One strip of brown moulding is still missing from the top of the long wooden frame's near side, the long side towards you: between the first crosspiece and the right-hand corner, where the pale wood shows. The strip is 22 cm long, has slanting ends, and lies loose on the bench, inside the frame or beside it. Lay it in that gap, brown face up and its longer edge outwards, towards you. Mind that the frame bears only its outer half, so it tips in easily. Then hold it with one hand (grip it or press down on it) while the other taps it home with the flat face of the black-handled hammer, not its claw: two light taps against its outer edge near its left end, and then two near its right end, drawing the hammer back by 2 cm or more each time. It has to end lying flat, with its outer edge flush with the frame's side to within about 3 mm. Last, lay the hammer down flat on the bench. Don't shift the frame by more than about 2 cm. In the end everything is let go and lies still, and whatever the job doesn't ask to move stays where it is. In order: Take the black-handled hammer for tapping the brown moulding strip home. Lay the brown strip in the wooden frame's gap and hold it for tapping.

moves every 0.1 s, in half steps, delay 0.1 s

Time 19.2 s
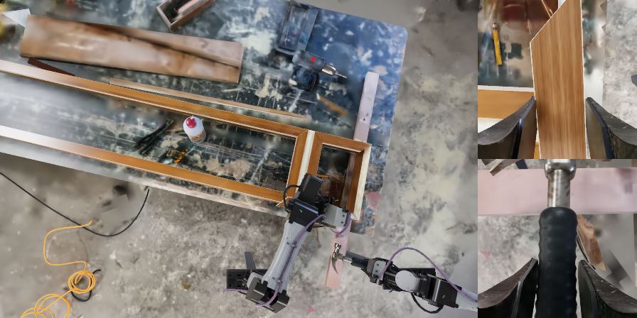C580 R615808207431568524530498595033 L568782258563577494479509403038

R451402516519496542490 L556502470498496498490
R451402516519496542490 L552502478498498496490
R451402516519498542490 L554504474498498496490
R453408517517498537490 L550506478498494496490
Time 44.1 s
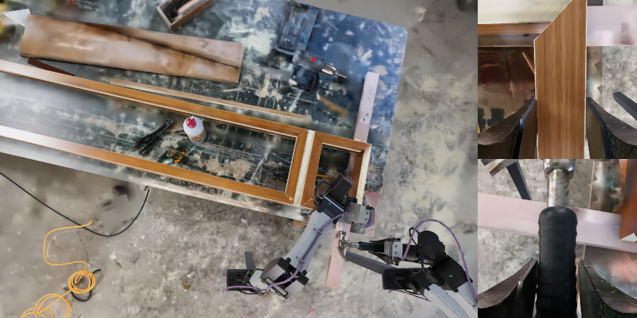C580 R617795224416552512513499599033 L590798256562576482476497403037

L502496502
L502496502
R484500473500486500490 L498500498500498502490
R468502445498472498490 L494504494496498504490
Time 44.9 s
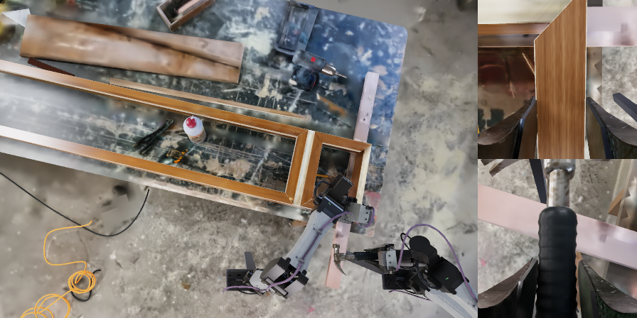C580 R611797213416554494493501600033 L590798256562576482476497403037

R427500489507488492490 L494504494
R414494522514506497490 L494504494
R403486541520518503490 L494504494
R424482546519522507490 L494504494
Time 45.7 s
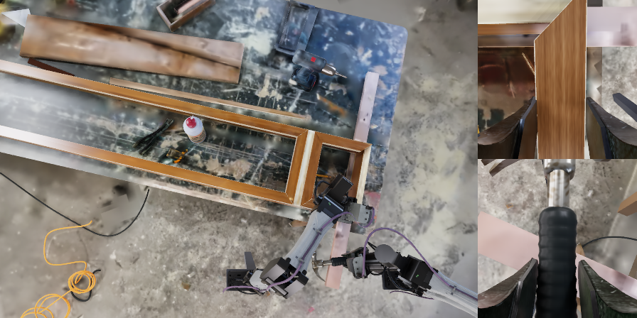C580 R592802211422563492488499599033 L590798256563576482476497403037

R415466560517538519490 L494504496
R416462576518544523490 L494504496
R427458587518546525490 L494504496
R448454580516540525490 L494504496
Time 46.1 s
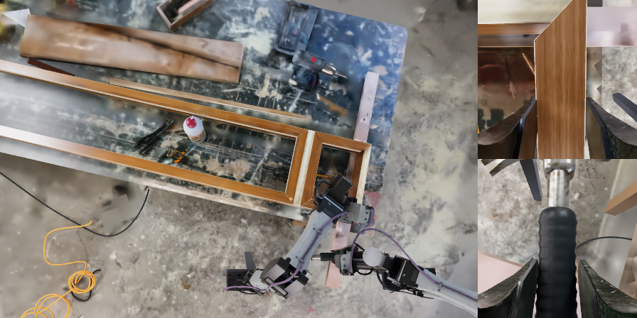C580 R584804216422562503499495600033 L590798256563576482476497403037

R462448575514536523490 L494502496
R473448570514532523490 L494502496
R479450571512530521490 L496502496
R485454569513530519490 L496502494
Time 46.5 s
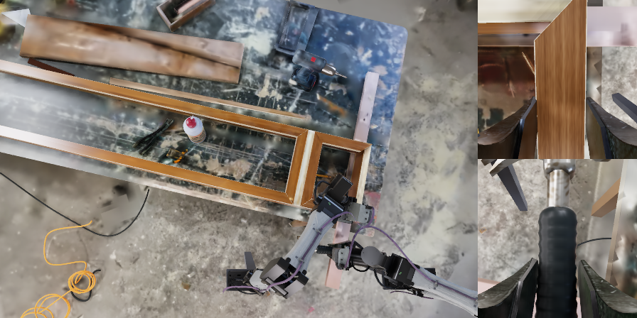C580 R581802221420559512510492599033 L590798256563576482477496403037

R484458559513526517490 L496502494
R484458553513522517490 L496502494
R486458553511520517490 L496502494
R488460555511522517490 L496502494
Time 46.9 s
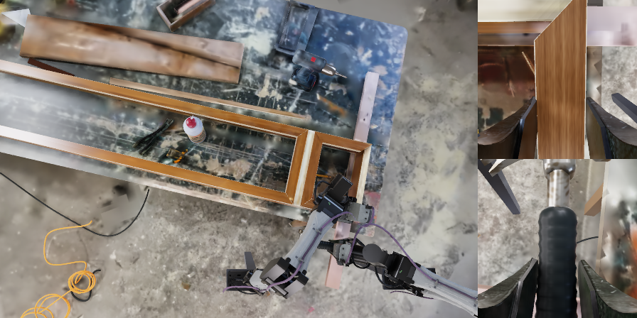C580 R582802225421559517515491598033 L590798256562576482477496403037

R488460557511522517490 L496502494
R486460551511520517490 L496502494
R485460545511518517490 L496502494
R483460541511516515490 L496502494
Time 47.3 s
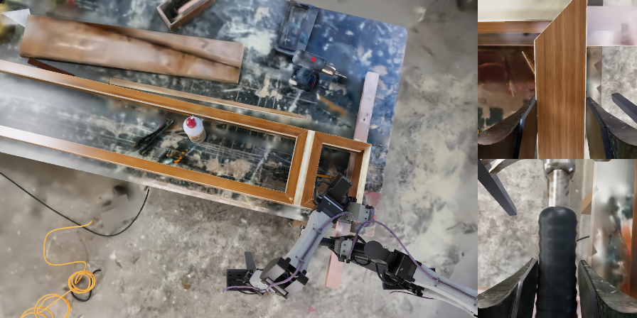C580 R583802228421558520519492598033 L590798256562576482477496403037

R483462539511514515490 L496502496
R483462539513514515490 L496502494
R483462537511514515490 L498502496
R484464533511512515490 L498502496
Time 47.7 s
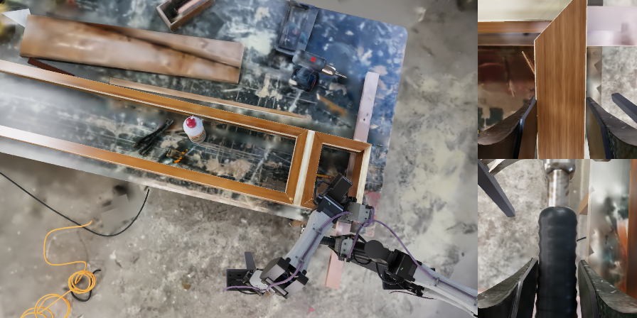C580 R583801229421557522520491597033 L590798256562576482477496403037

R484470525509510513490
R489480517507506509490
R493490508504504504490
R498496502
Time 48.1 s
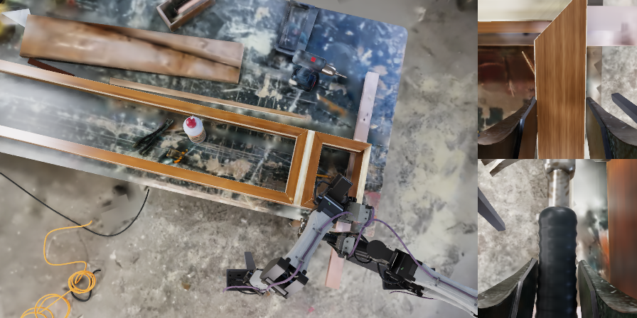C580 R581797233419552528526488596033 L590798256562576482477496403037

hold
hold
R500502496
R500502496
R500502496
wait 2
R511502519500504500490
R521502540500512500490
R532502557500518500490
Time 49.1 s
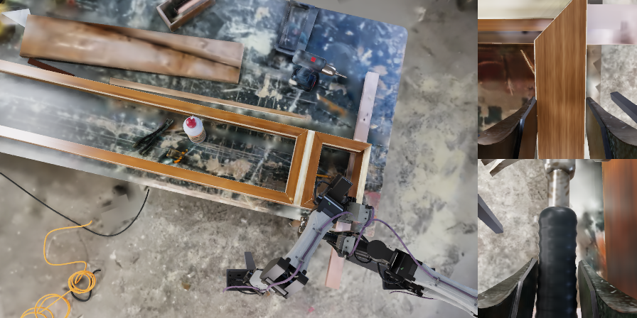C580 R581797234420551530528488595033 L590798256562577482478496403037

R537502563500520500490
R527502542500514500490
R516502523500508500490
R500502498502500498490
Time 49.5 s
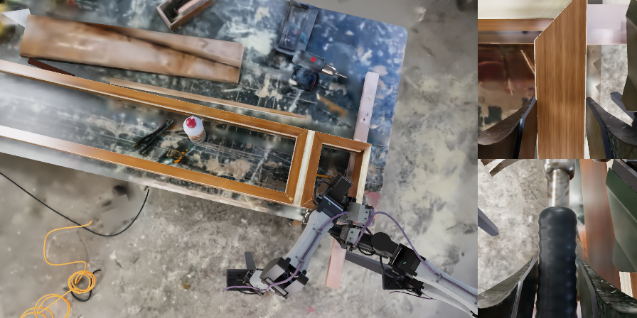C580 R584797239421551533533490594033 L590798256562577482478496403037

R484502471502492498490
R472502446502484498490
R463502427502478498490
R474502444500482498490
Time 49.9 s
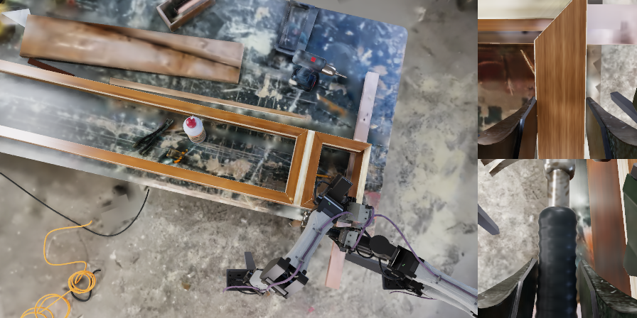C580 R582797236420551531529489595033 L590798256562577482478496403037

R488502473500492498490
R512502523500508498490
R528502554500518498490
R542502577500526500490
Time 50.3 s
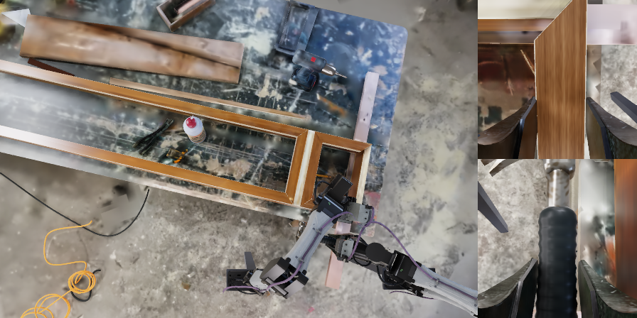C580 R580797232419551528526488596033 L590798256562577482478496403037

R550502586500528498490
R534502555500518498490
R518502525500510498490
R516502525502512498490
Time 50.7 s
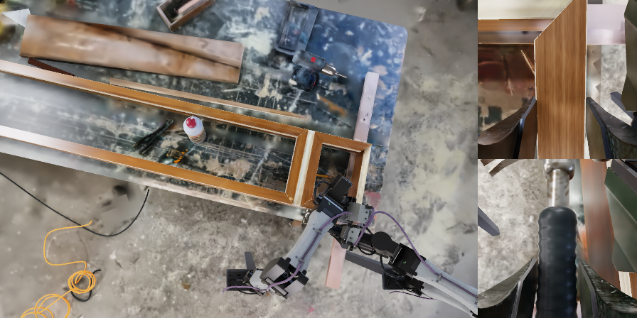C580 R584797240420551533532490594033 L590798256562577482478496403037

R500502498502502498490
R484502473504494498490
R486502473502494496490
R477502454502486498490
R470502440502480498490
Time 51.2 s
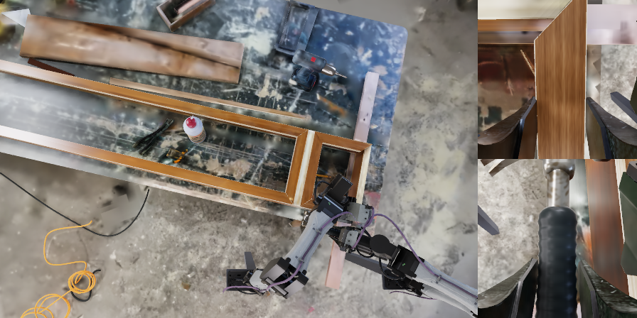C580 R583797237420551532530489595033 L590798256562577482477496403037

R501498432498482498490
R535496434492484497490
R554496454492492497490
R580504454490494495490
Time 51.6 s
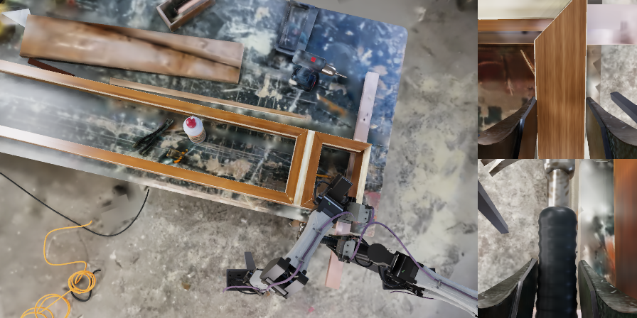C580 R580794229417550526523488597033 L590798256562577482477496403037

R596526453487492491490
R604542452485492487490
R610548454485490485490
R610544454485486485490
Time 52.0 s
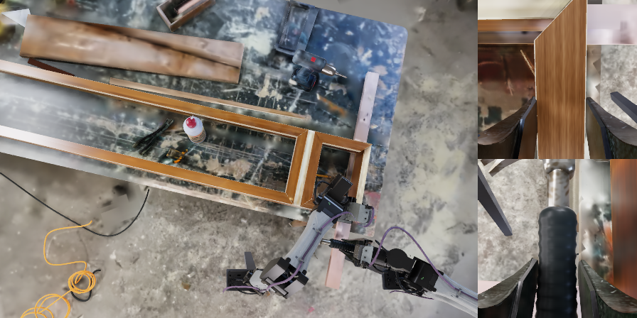C580 R591790226415546525523490597033 L590798256562577482477496403037

R601544457487484485490
R597546463487480485490
R587552462485478485490
R579554462483476485490
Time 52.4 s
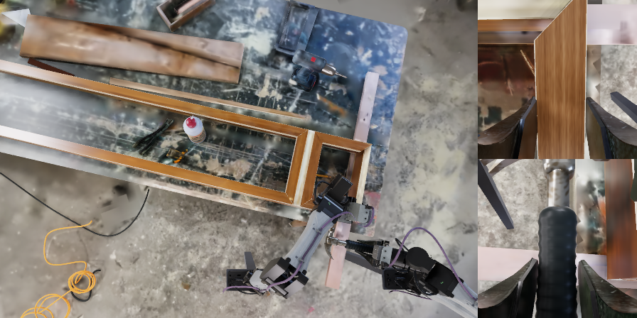C580 R604788226415546525524491597033 L590798256562577482477496403037

R558554454483476485490
R544550453483474489490
R537546459482476493490
R536540469484480495490
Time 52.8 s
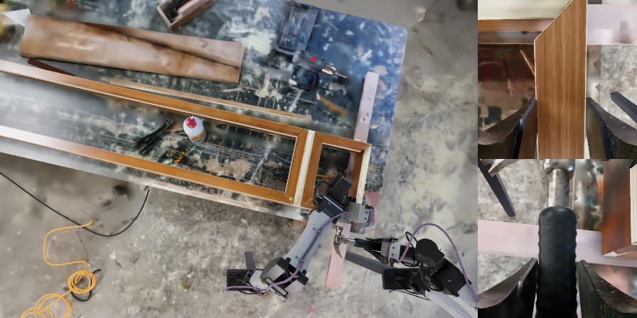C580 R612791227416549522521492598033 L590798256562577482477496403037

R530536468484482495490
R521536463482484495490
R517534465482488495490
R516530469482492497490
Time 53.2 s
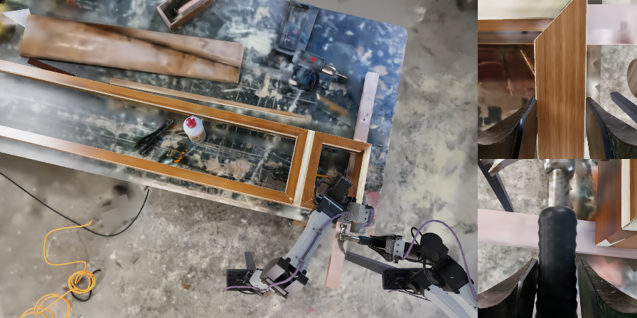C580 R616792229416550521520492598033 L590798256562577482477496403037

R518528475482494497490
R516530473482494497490
R513530467482492495490
R507528460482488497490
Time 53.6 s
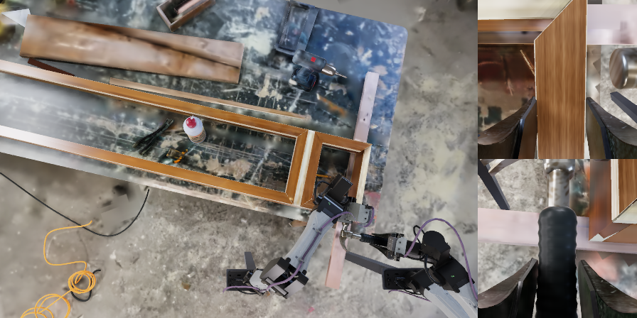C580 R617792231416549524523492597033 L590798256562577482477496403037

R507528460482488497490
R507528460482488497490
R507528460482488497490
R507528462484490497490
R506524470486492497490
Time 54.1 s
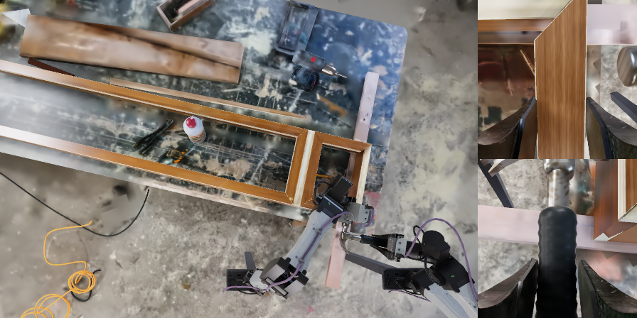C580 R618792230416550521520494598033 L590798256562577482477496403037

R506522476488496495490
R505518484490498495490
R505514490494500498490
R502508494
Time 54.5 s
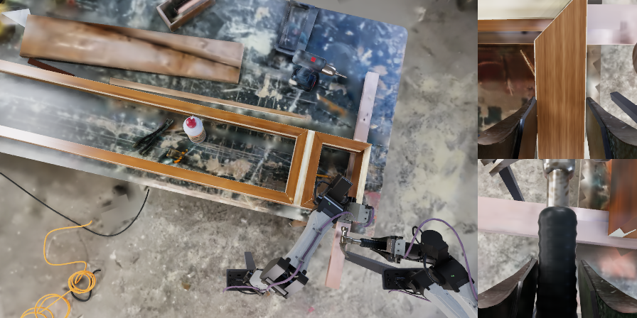C580 R618795227416552516518498598033 L590798256562577482477496403037

R500504498
hold
R498496504
R498496502
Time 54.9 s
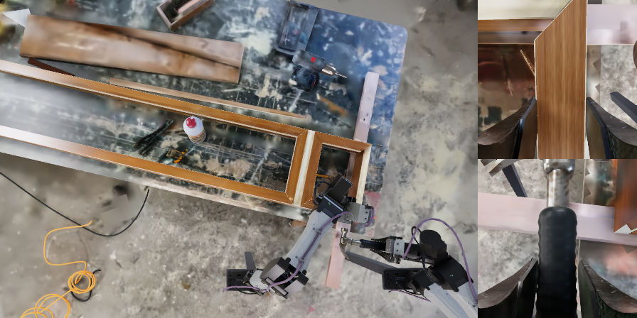C580 R619796226416553515518500598033 L590798256562577482477496403037

R498496502
R498496502
R500496504
R500496504
R500496504
R498496502
R510494521504510502490
R521492540504520502490
R534494555504528502490
R540494557504530500490
R527494540504520500490
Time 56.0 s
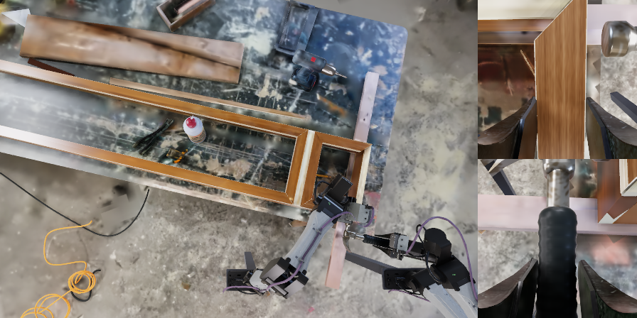C580 R622795231418552524527499596033 L590798256562576482477496403037

R512494525504510500490
R492496503506498498490
R475498484506486498490
R462498469506476498490
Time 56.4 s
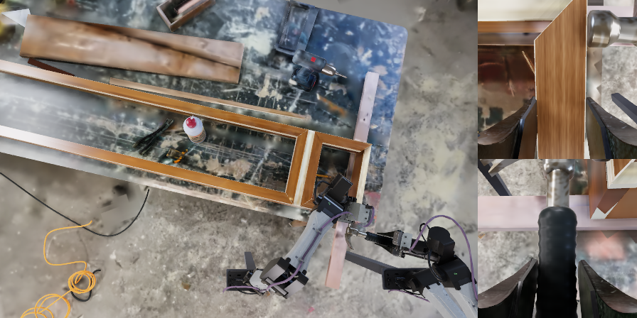C580 R623795231418552524528500596033 L590798256562576483477496403037

R457498457504470498490
R472498474504482498490
R486498493504492498490
R512498527504512498490
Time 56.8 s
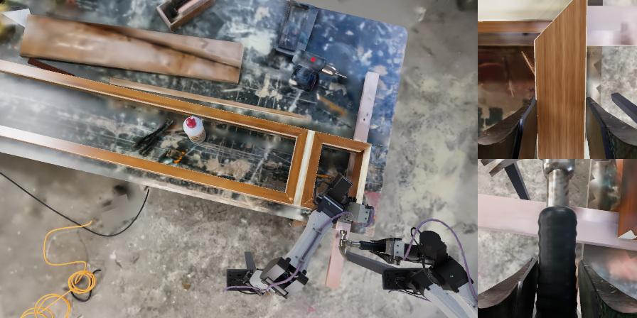C580 R617795224415551513515500599033 L590798256562576482477496403037

R528498550504526498490
R543498565504536498490
R551498570504540498490
R536496551504528498490
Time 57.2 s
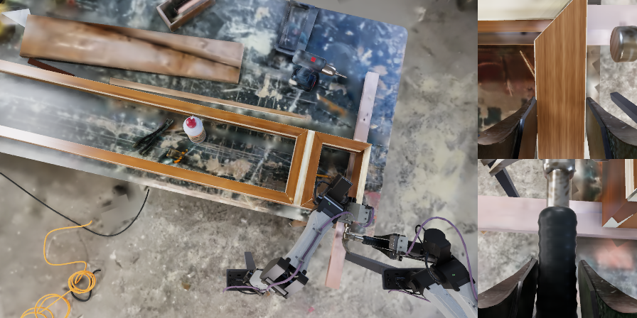C580 R623795231418552524528499596033 L590798256562576482477496403037

R520496530504516498490
R514498525506512496490
R499498512506502496490
R488498499506494496490
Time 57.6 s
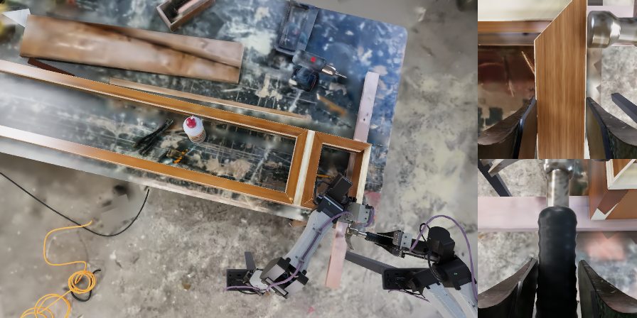C580 R624795231418551525529501596033 L590798256562576482477496403037

R481498491506490496490
R482498493506490496490
R482496493504492498490
R486496495504492498490
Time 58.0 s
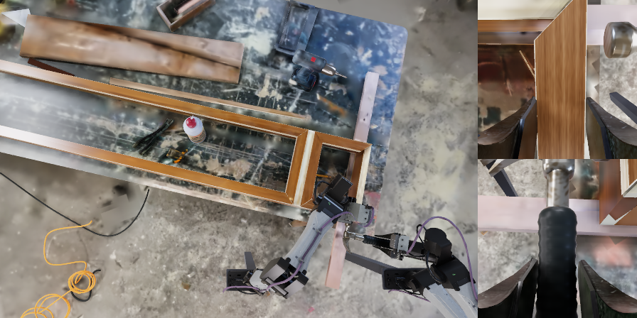C580 R621795229417552521524500597033 L590798256562576482477495403037

R484496493504492498490
R486496493504492500490
R486496493504492500490
R486496495504494500490
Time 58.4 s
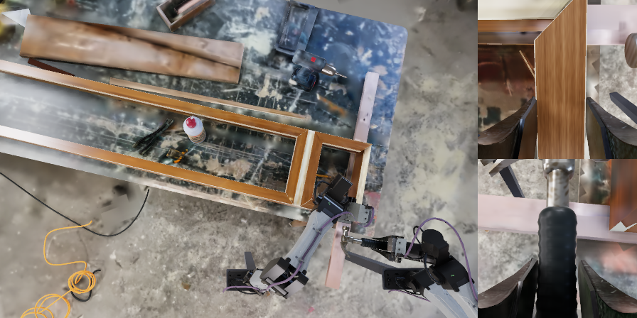C580 R619795227416552517519500598033 L590798256562576482477495403037

R484496493504492500490
R488496497504494500490
R492496503
R495496508
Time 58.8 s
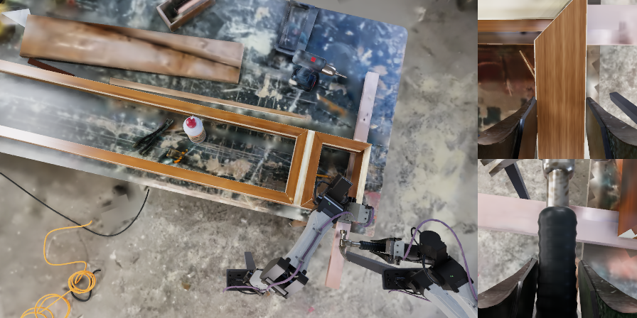C580 R618795225415552513515500599033 L590798256562576482477495403037

R495496508
R495496508
R495496508
R495496508
R498498506
R500498506
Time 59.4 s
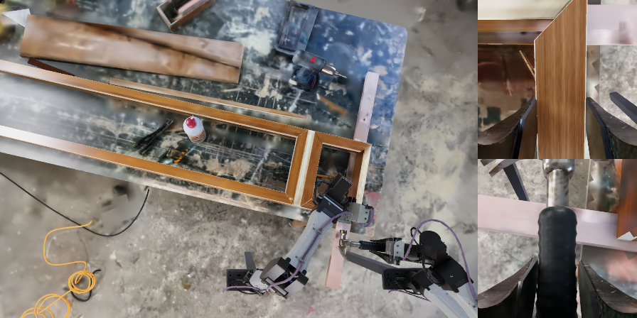C580 R617795225415551513515499599033 L590798256562576482477495403037

R500500504
hold
hold
hold
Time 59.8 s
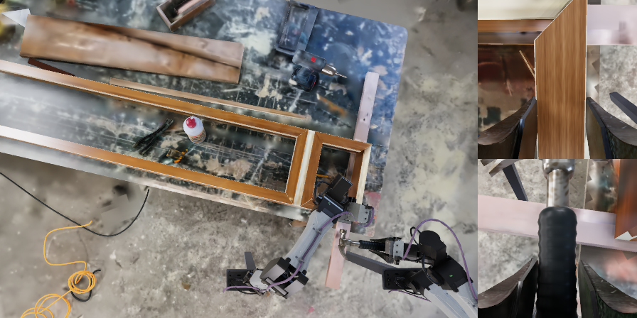C580 R617795225415552514515498599033 L590798256562576482477495403037

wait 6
L500500500500500500525
L500500500500500500525
L500500500500500500536
L500500498500500500515
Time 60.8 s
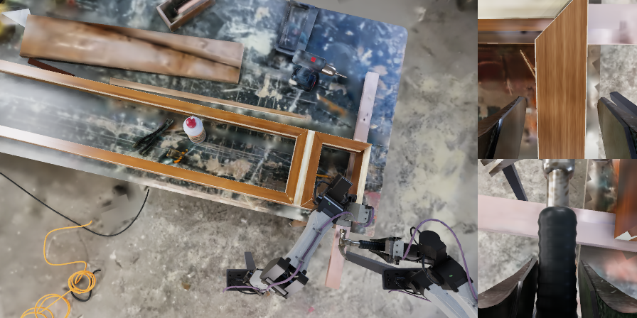C580 R617795225415552514515498599033 L590798256562577482477495403062

L500498498500500500508
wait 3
L500478498504500494500
L498458498509500491500
L496430494517500487500
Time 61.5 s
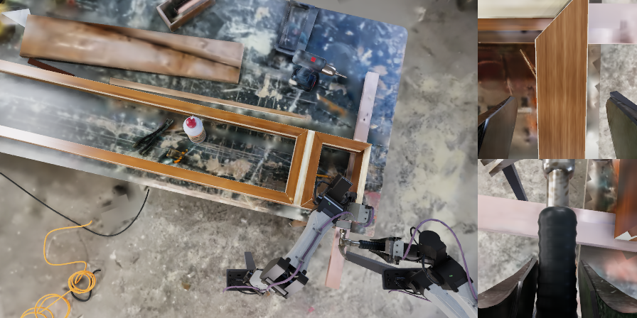C580 R617795225415552514515498599033 L590798256562577482477496403074

L497404490523500482500
L493392487526500480500
L489394489526500480500
L489408491521498484500
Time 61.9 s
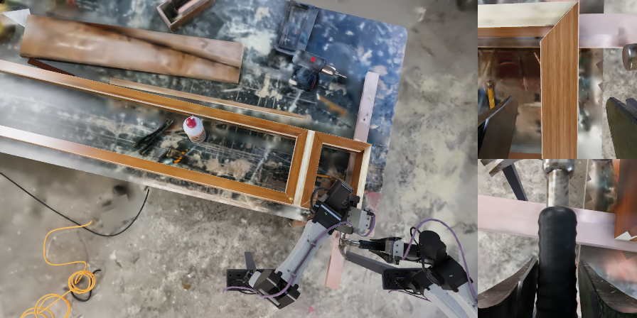C580 R617795225415552514515498599033 L589785255568573491478508403074

L485412491517498485500
L476408494517496487500
L474406496517494487500
R492476499508498503490 L462390493517492487500
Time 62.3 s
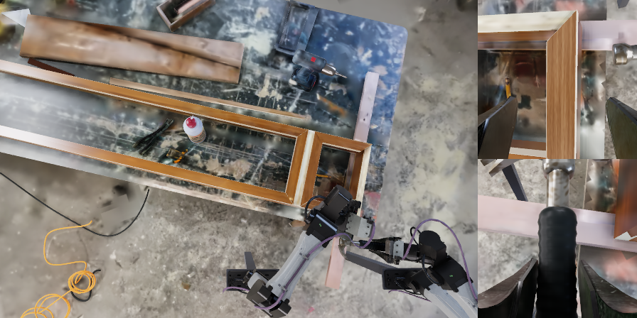C580 R617795225415551514515498599033 L586774253572569497479517404074

R484454499514494507490 L451382484515490489500
R481430513517500509490 L444388478511488491500
R482416527519510509490 L440402471506488494500
R497436546514528505490 L448430468500492498500
